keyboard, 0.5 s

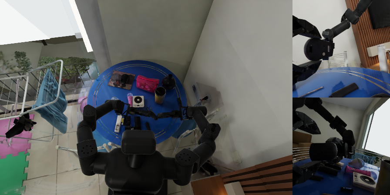R 113 1246 543, -99 7 -8, 5 96 26, 81. L 58 1253 558, 98 2 -20, 3 97 25, 66. Camera 1389, 2 87 49, 100 -2 0

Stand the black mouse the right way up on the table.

R> a12 f1 s1 x34 L> x15
